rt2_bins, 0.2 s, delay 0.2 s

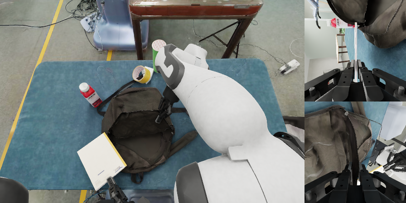R 446 -50 150, -59 45 -67, -78 -11 61, 10. L 193 144 133, 76 58 -30, -25 -17 -95, 6. Camera 222 -31 861, 39 1 -92, -2 -100 -2

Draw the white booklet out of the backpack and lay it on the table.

0 128 128 128 128 128 128 254 152 152 121 129 128 129 255
